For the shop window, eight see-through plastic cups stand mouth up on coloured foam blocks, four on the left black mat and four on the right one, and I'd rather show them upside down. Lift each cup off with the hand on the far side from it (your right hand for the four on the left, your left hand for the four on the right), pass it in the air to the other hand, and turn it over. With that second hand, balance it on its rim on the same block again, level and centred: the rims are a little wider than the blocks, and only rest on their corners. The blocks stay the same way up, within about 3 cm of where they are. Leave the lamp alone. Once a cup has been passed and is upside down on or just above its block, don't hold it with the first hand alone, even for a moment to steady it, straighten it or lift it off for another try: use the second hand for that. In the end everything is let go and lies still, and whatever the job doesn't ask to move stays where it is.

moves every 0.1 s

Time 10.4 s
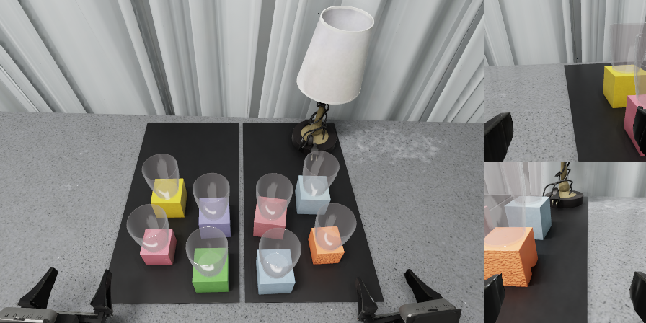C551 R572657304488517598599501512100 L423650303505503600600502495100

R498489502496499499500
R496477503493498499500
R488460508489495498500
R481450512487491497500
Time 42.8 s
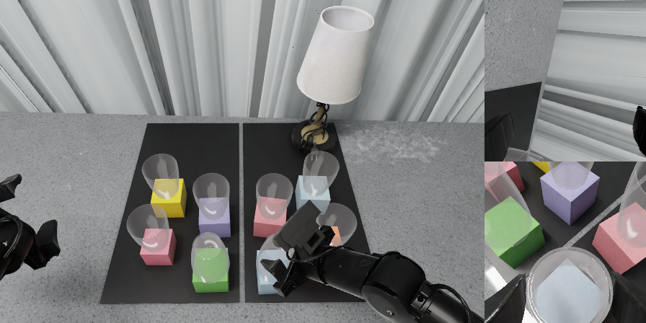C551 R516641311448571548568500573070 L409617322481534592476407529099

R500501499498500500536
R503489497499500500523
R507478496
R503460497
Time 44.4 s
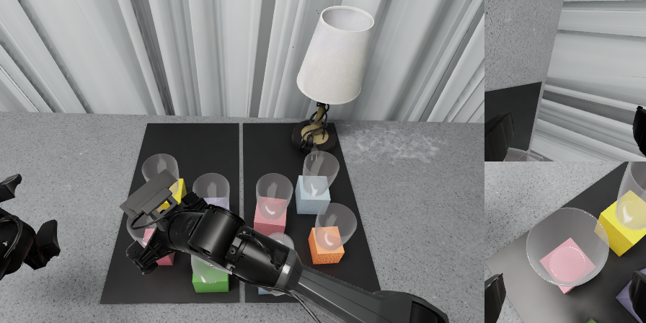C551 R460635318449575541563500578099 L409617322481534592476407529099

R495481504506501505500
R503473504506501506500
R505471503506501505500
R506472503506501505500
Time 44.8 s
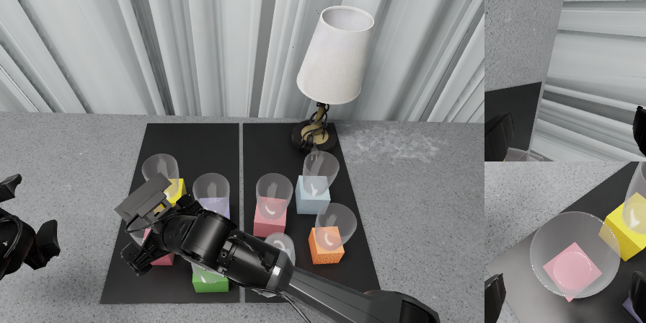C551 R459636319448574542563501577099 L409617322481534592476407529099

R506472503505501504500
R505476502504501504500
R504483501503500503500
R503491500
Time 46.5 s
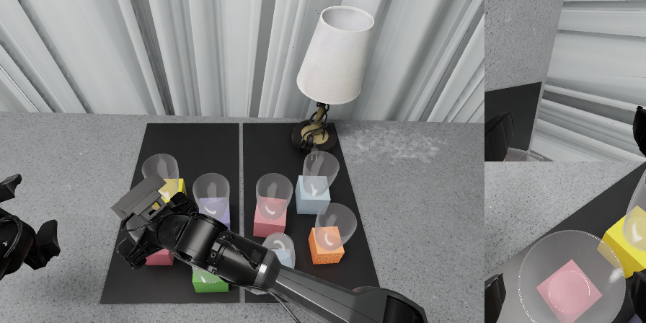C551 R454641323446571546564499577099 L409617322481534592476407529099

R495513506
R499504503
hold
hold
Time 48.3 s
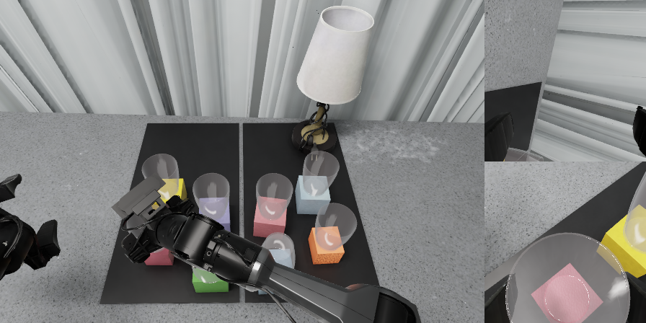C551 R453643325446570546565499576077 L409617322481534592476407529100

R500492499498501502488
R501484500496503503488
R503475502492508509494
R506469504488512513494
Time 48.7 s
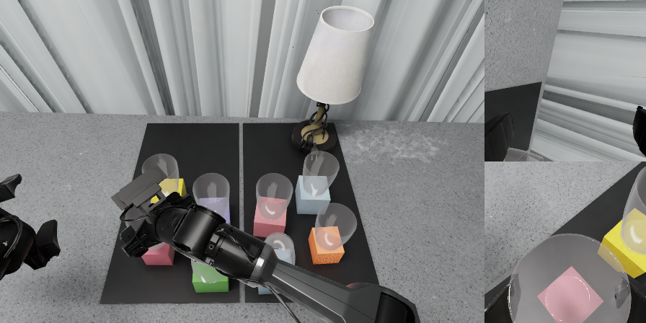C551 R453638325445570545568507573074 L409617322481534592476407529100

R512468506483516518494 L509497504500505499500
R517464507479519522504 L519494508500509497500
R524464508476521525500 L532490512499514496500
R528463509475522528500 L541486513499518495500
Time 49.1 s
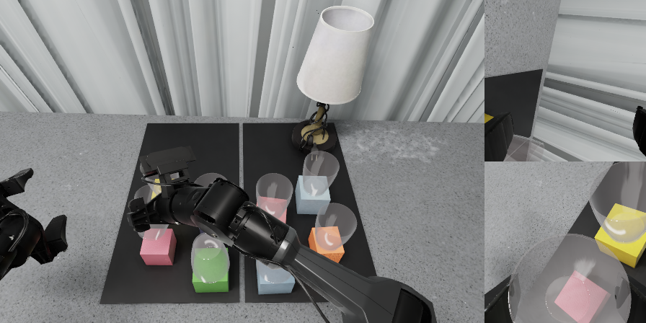C551 R460627328440567543578537551074 L414615325491534594477408531100

R532466509474523528500 L550484512498521495500
R532471510474523529500 L557483512498523494500
R533475510474523530500 L563483509498525494500
R535477509474522530500 L567483506497526493500
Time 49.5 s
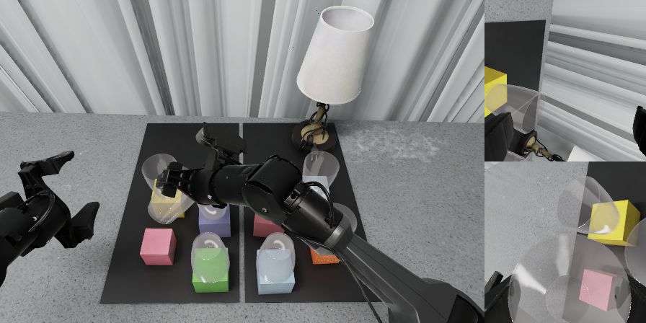C551 R473618332434561543572569513074 L432611330516536592482410539100

R537480509475523531500 L569483501497527493500
R539482509475523531500 L570482497497527493500
R541486509476524532500 L570482492497527494500
R542489509477524532500 L570483489497526494500
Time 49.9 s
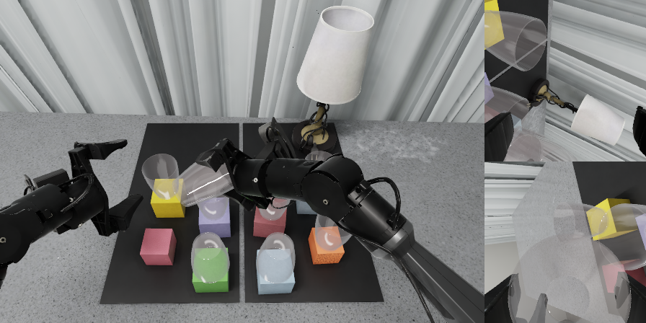C551 R490613334429552548546585475074 L454607332543538582489412547100

R539493508479523530500 L568486486497525495500
R537497508481521528500 L565487484497524495500
R531500508484518525500 L559489484497521495500
R526503508486516522500 L553490485498518495500
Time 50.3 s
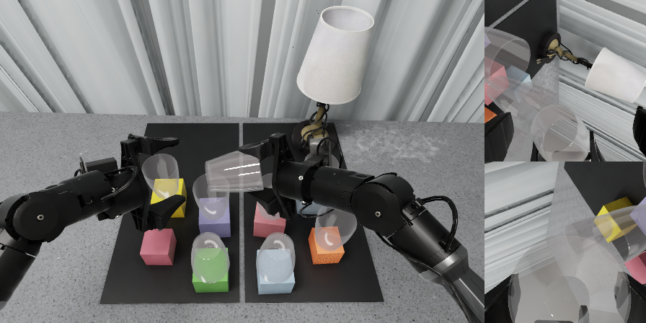C551 R504611334429542556514587452075 L474606331562539568497414552100

R513503508491511515500 L543493489499513496500
R503504508494506509500 L536494493500510496500
R496504508496503505500 L521491495501506496500
R495506508497502504500 L510489494501503497500
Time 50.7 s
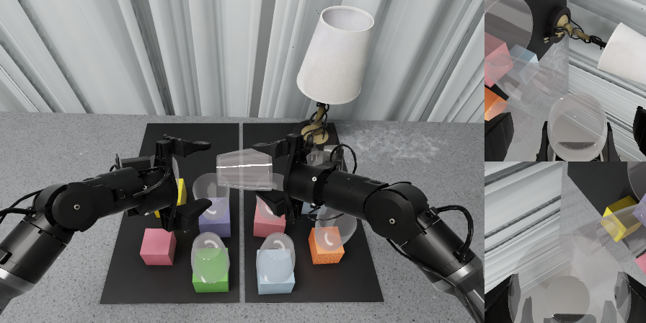C551 R507610334429540559504585447075 L485608331569540561502416554100

R494506508497501504500 L504486492502502497500
R494506508498501503500 L502485491502502496500
R495506507498501502500 L501486492501501497500
R496507505 L500487492501501497500
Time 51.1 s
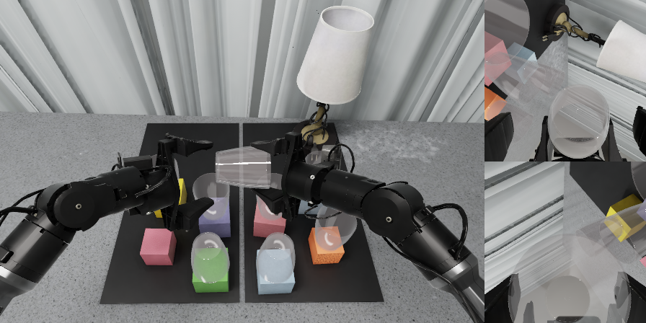C551 R506610336429538559501585447075 L485607331569539561502415553100

R497505503 L500488492501501497500
R498502501 L500492492
L500494493
L500496495
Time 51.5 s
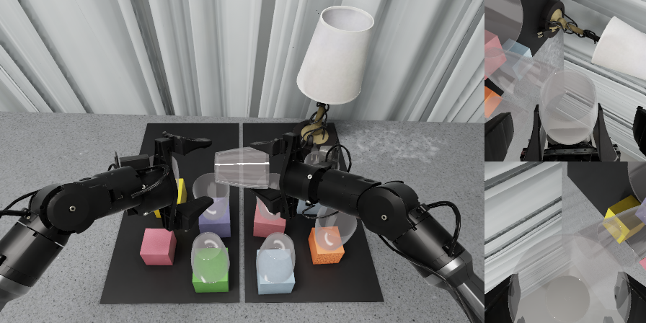C551 R506612336429539559501584446075 L485605330570537561500414552100

L501499497
hold
hold
hold
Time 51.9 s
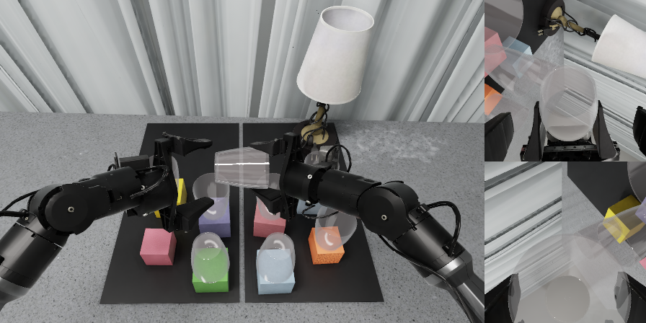C551 R506612336429539559501584446075 L485605329570537561500415552100

hold
L506505506500500500495
L512509513500500499495
L518513519500500499492
L521516524500499500492
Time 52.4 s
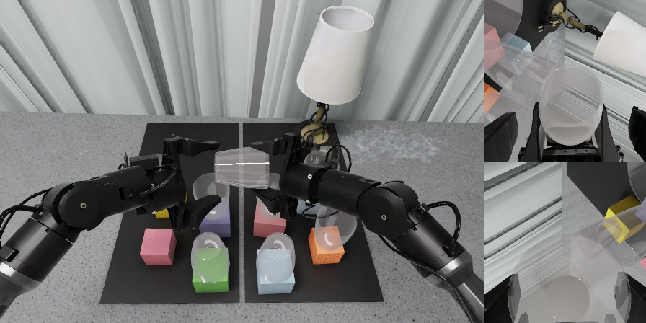C551 R506612336429539559501584446075 L489607331572537559500415553091

L518514523501499501492
L515510519502499500492
L508505513502499500492
L504502509502499500492
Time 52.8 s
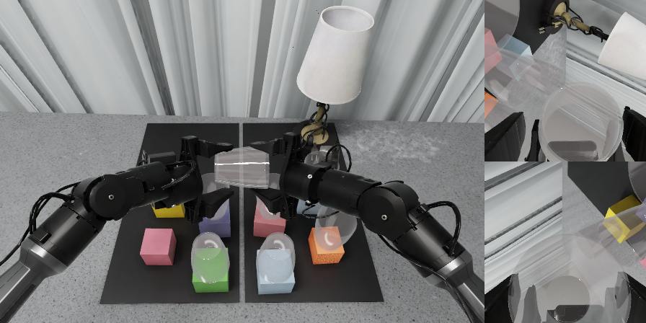C551 R506611336429539559501584446075 L494611336572537559499416554078

L501500506502499501492
L500499505502499501492
L500500505502499501492
L499501505502499501492
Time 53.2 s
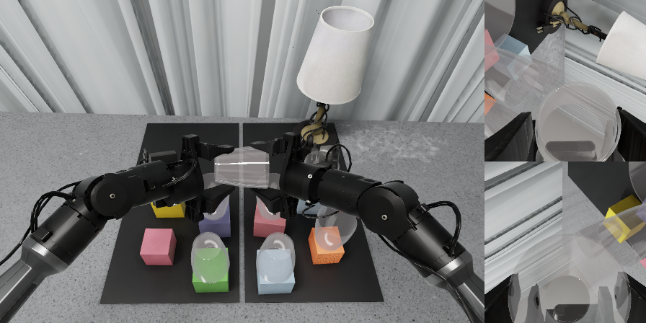C551 R506611336429539559501584446075 L494610336572537559499416553066

L499501504502499501492
L499502503501500501492
L500502502501500501492
L500502502501500501495
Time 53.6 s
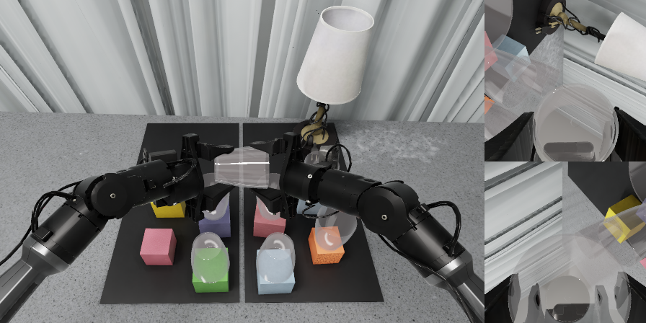C551 R506611336429539559501584446075 L494610336571536560499415553063

L500502502501500501495
L500502502501500501506
L499502501
hold
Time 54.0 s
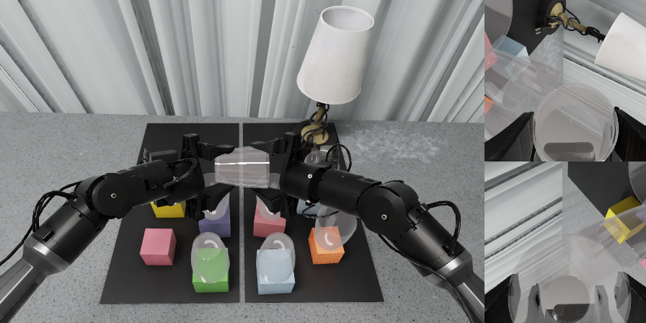C551 R506611337430539559501584446075 L494610337571536560499415553063

hold
R500500499500499500525
R500500499500499500525
R510496492500500500515
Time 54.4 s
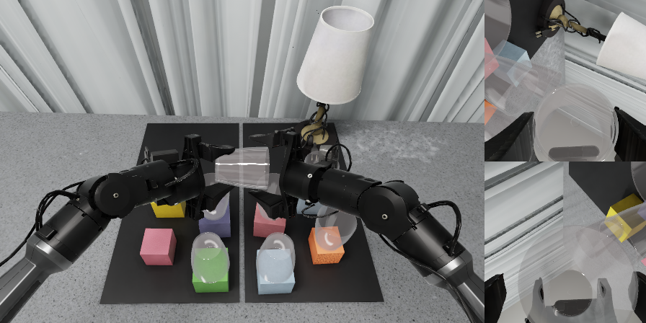C551 R506611336429538559500584446098 L494611337571537560502414551063

R520493486 L500497498498499498500
R539491483500504499500 L495495497502501502500
R552495483500507498500 L490493496506503507500
R567502490501514496500 L482492494512507514500
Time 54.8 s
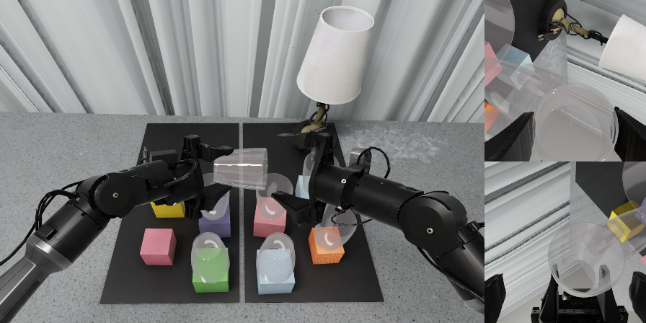C551 R519605331432536564497586448099 L493612338570539560506413549064

R577509496502519495500 L476489491517510520500
R583518502502524495500 L468487488522513526500
R586525505502527493500 L464488486524514531500
R586530503502529492500 L460493485525516536500
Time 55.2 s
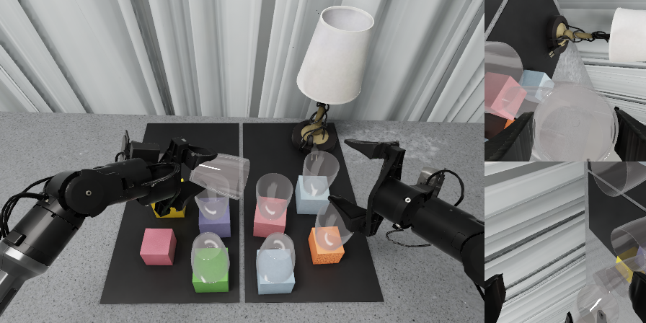C551 R546607330454535582487588455099 L483610335566546560537411527064

R587530502503531492500 L459498484525516538500
R582529499503530492500 L458504485523517540500
R577528497502529492500 L457508485522517541500
R565526495501525493500 L458517487519517543500
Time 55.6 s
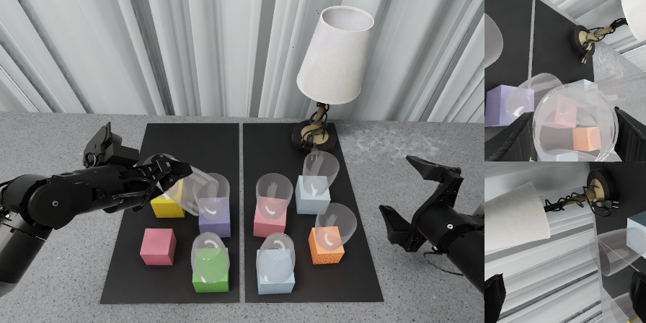C551 R571613327485532593480592465099 L469611331555556561574432496064

R555524494500521494500 L458523487518516544500
R536519498499514496500 L462534490515516544500
R520514503499507498500 L465541492514516544500
R511511506498504499500 L474547494512516539500
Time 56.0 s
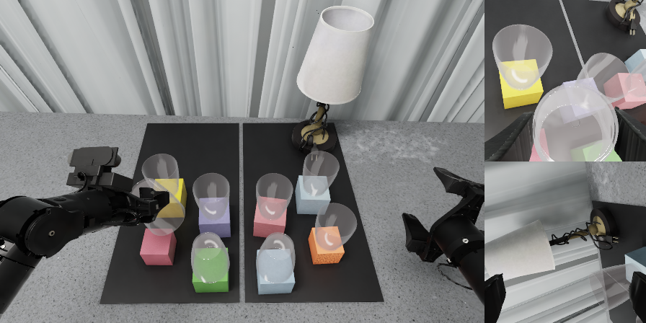C551 R581616324498531595479593470099 L458622326538568562592474472064

R509510506498502499500 L481550496511515533500
R508510506498502499500 L489542500509511522500
R507510507498502499500 L494535502507507514500
R505509506 L496519503505504509500
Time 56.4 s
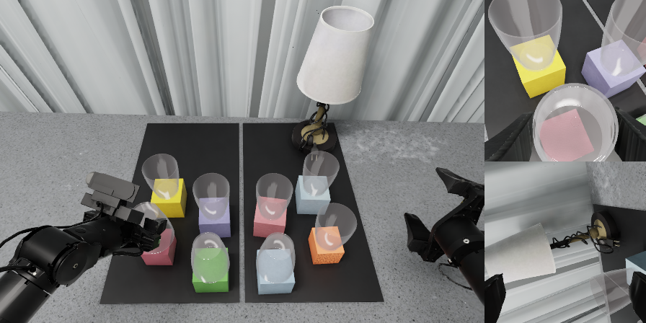C551 R582617325500530595479593471099 L455635324531572563592494461064

R503506504 L497507503504502506500
R502504502 L497500504503502504500
R501503502 L497499504502501504500
R500502501 L497500503502501504500
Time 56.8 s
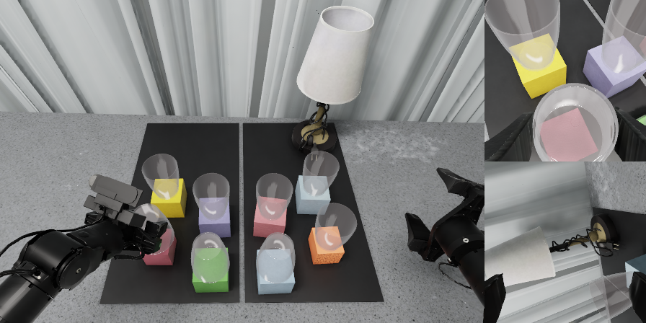C551 R583618325501531595479593470099 L455637324530571563591497460064

L497501503502501503500
L497501503
L498501502
hold
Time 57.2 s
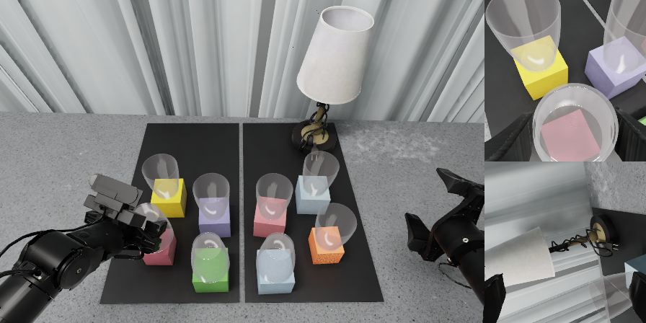C551 R583618325501531595479593470099 L455637325530571564591499459064

hold
hold
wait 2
L500504500
L499508500499500499500
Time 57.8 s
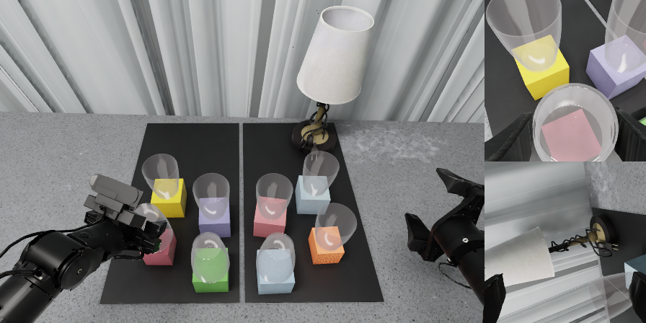C551 R583618325501531595479593470099 L454638325529571564591500459064

L499510500
L500511499
L502509499
L502508499
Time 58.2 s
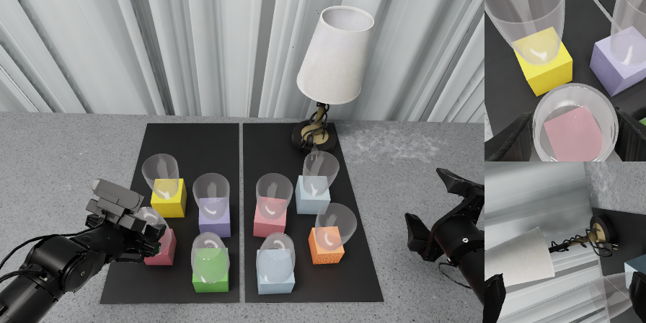C551 R583618325501531595479593470099 L453641325528571564591501458064

L502505499
L502503499
L502501499
L502501499
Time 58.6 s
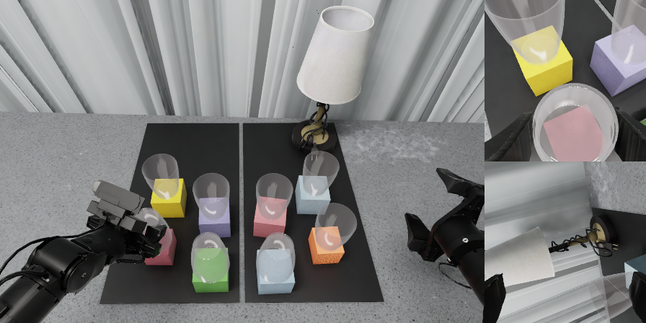C551 R583618325501531595479593470099 L453642325529571564591501458064

L502501498
L502501498
L502501498
L501500499
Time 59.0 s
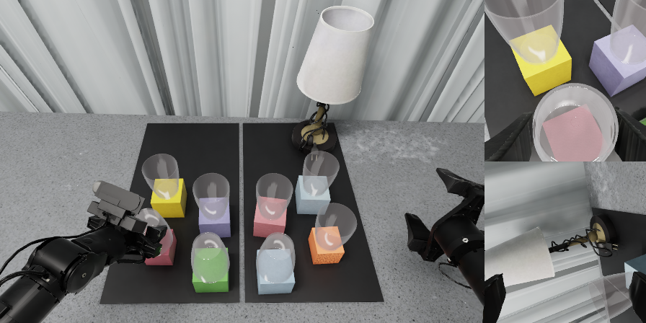C551 R583618325501531595479593470099 L454642325529571564591500458064

hold
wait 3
L500497500
L500495499
L500495499499500499500
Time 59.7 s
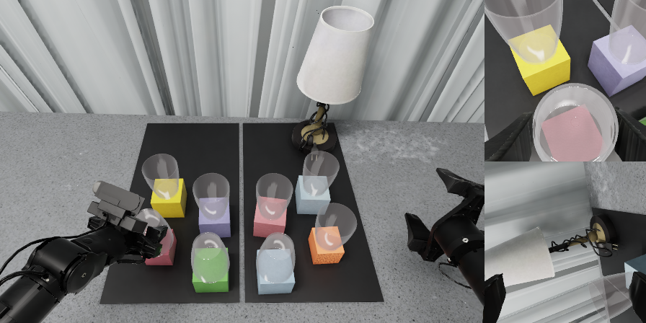C551 R583618325501531595479593470099 L454642325530571564591499459064

L500494499
L501497499
L501499500
L500500500
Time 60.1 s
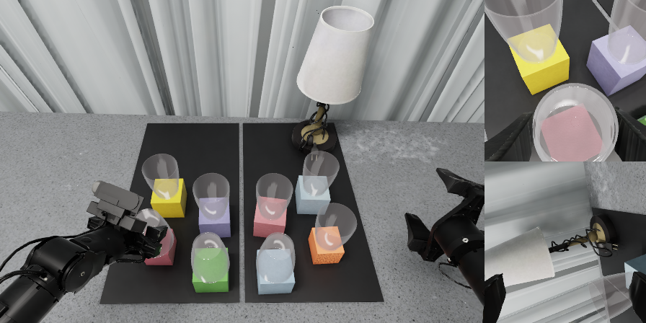C551 R583618325501531595479593470099 L454642325530571563591498459064

L500501500
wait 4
L500500500500500500537
L500500500500500500537
L498490497500500500524
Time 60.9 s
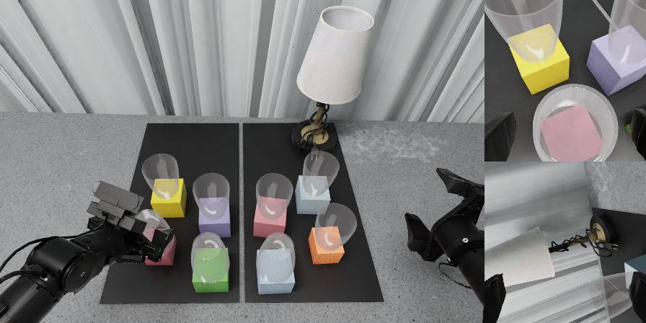C551 R583618325501531595479593470099 L454642324530571563591498459097

L497480494500500500505
L501465493
L505456493499502501500
L523454501499505501500
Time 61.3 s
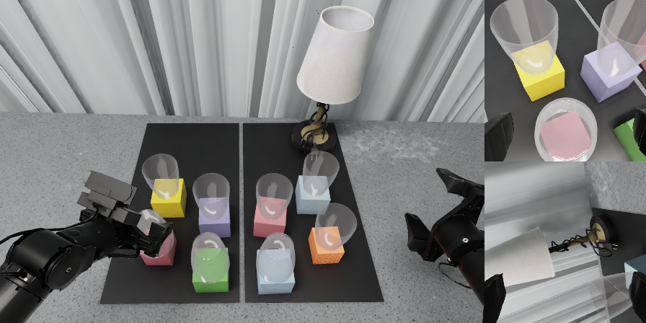C551 R583618325501531595479593470099 L456630323532570564590497457099

L539457510499508502500
L556469517498509503500
L565478519498509504500
L570486515498509504500
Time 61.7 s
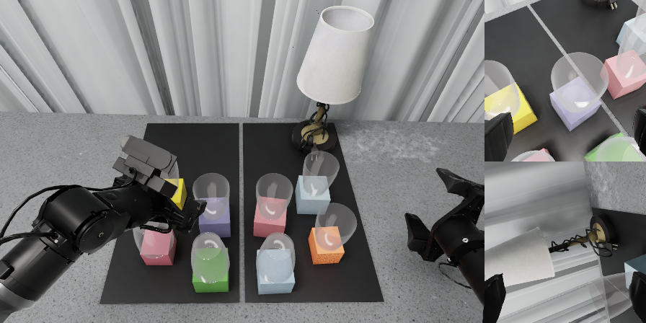C551 R583618325501531595479593470099 L475619329539570560585498447099

L572489511499509503500
L572493504500508502500
L572496499501508502500
L571499492501507502500
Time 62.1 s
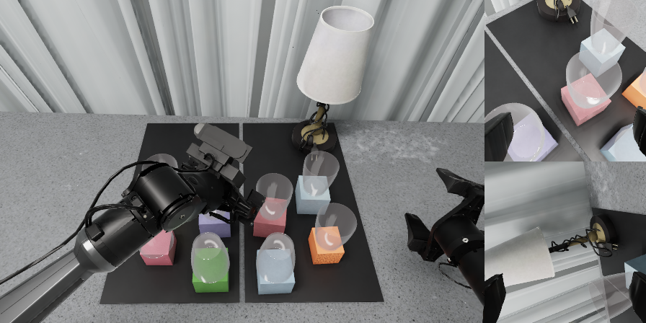C551 R583618325501531595479593470099 L502618331545571554578498437099

L570501488502507501500
L567503482502506500500
L563504479503506500500
L555505477503505500500
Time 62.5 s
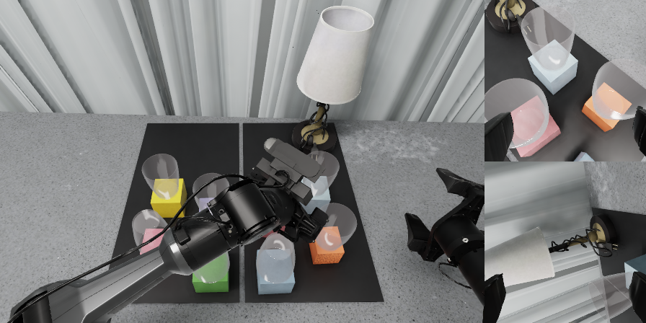C551 R583618325501531595479593470099 L528624325549572549571499430099

L547505477504504499500
L534504481503502499500
L526502486504502498500
L512492493504500497500
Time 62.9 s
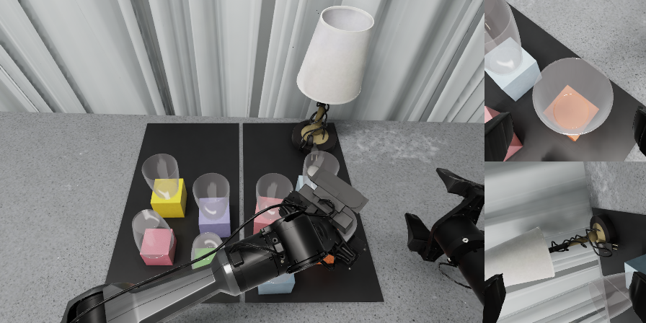C551 R583618325501531595479593470099 L542633319550573546568499427099

L502483498505500497500
L495476501505499496500
L493474502505499496500
L493474502504499496500
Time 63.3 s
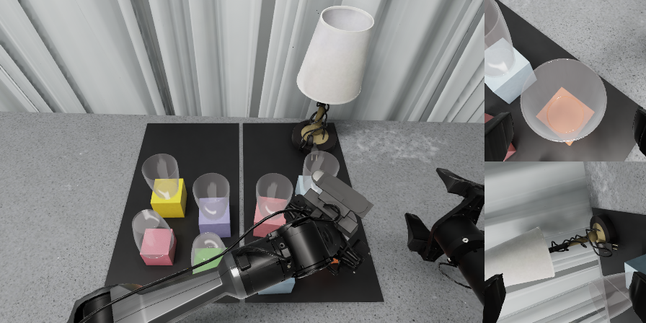C551 R583618325501531595479593470099 L544634319551573546568500426099

L492475501504499497500
L492477501504499497500
L493482500503499498500
L496491500
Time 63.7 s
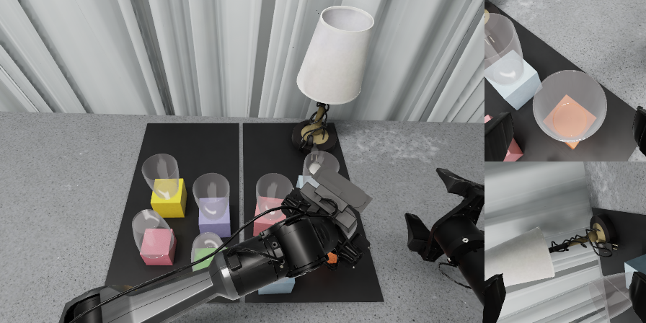C551 R583618325501531595479593470099 L542628319553569549568500427099

L498499499
L499502499
L500502500
hold
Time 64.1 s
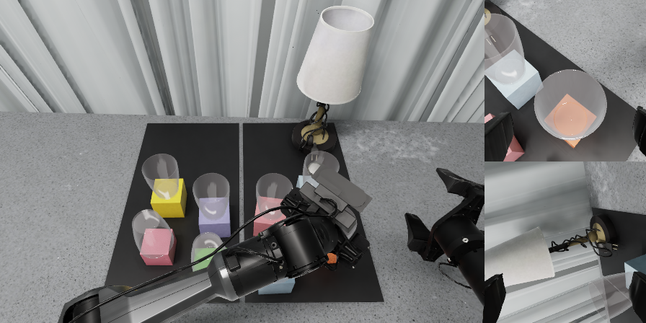C551 R583618325501531595479593470099 L542628319552569550568500427099

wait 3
L505512504
L509522508499500501500
L514532513
L517540516
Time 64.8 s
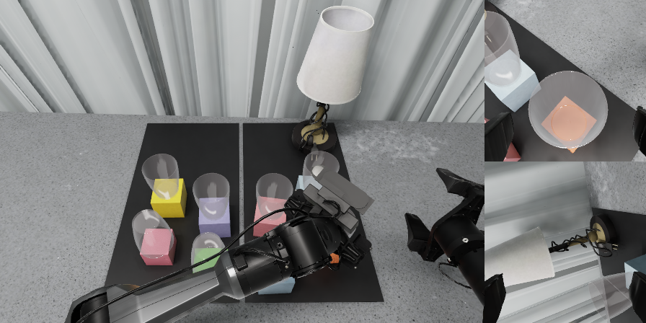C551 R583618325501531595479593470099 L545633320552570549568501427099

L515537515
L512529513
L507517508
L504508506
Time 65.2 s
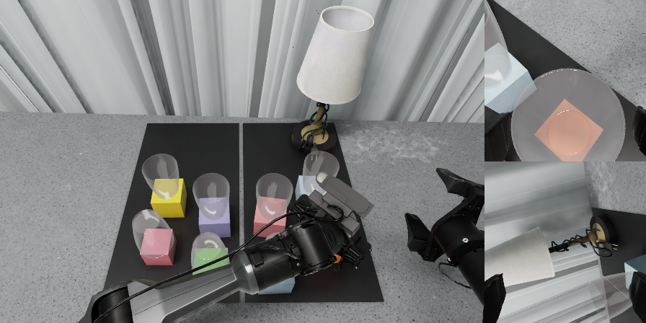C551 R583618325501531595479593470099 L548641323551571549568501427099

L501504504
L501503503
L501503503
L500503503
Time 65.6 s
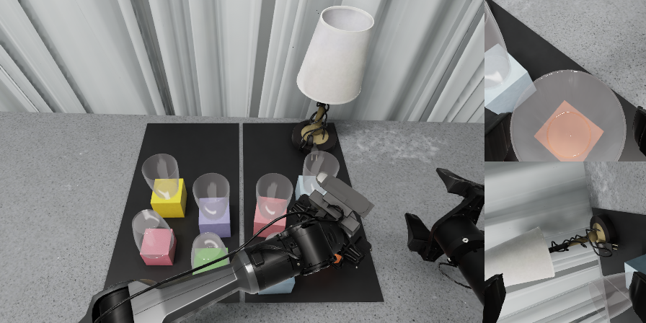C551 R583618325501531595479593470099 L548641324552570549568500427099

L500503503
L500503502
hold
hold
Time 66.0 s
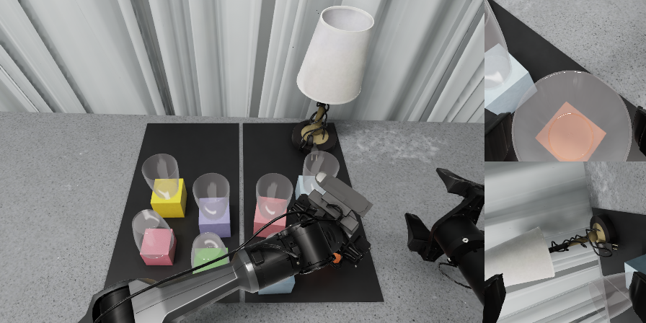C551 R583618325501531595479593470099 L548642324552570549568500427099

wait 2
L500500500500500501494
L500499500500500500494
L500499500500500500488
L500498500500500500488
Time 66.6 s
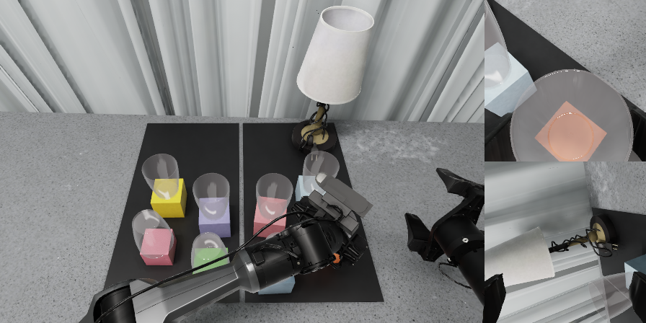C551 R583618325501531595479593470099 L548643324552570549568500427087

L499497500500500500488
L499498500500500500488
L499489500499498498488
L499480501497497496488
